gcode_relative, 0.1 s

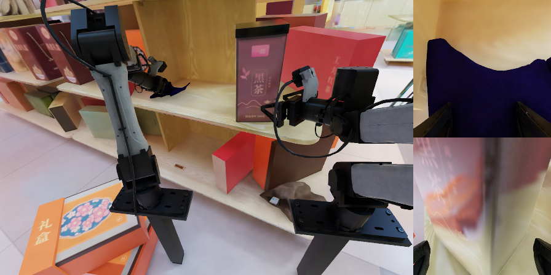R 252 -101 66, 69 71 -16, 72 -70 -1, 98. L 491 345 23, 71 -32 -63, -41 -91 -1, 60. Camera -256 -3 319, 78 19 -59, 17 -98 -9

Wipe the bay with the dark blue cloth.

T2 G91 G1 X-14.4 Y5.9 Z0.0 A0.0 B0.0 C0.0 S60.3
